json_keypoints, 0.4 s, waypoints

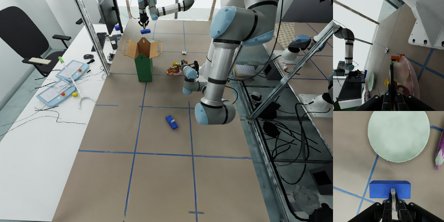R 696 -679 120, 1 -5 -100, 94 34 0, 10. L 266 37 153, 13 -89 -44, -31 39 -87, 8. Camera 388 1115 996, 1 -56 -83, -100 -3 1
{"right": {"points": [694.3, -672.9, 240.1, 681.9, -684.6, 120.3, 710.2, -674.2, 120.2]}, "left": {"points": [250.5, 143.7, 206.1, 261.7, 42.6, 140.8, 270.5, 31.8, 165.0]}}

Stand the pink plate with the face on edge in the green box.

{"right": {"points": [694.4, -672.9, 240.0, 686.7, -682.8, 120.3, 705.5, -675.9, 120.2]}, "left": {"points": [285.3, 131.1, 301.0, 294.9, 36.9, 226.6, 305.8, 28.6, 241.2]}}
